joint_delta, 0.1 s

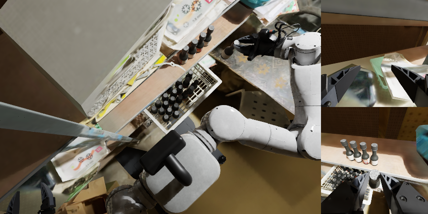R joints -1 58 9 -105 59 26 66, 180 -548 126, 78 20 -59, 24 -97 -1, 26. L joints -36 61 -2 -126 -58 41 -61, 255 424 201, 90 -34 -26, -35 -94 -1, 90. Camera 87 -11 858, 15 -13 -98, -66 -76 0

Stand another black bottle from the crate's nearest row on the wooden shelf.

R486415541527519570436488
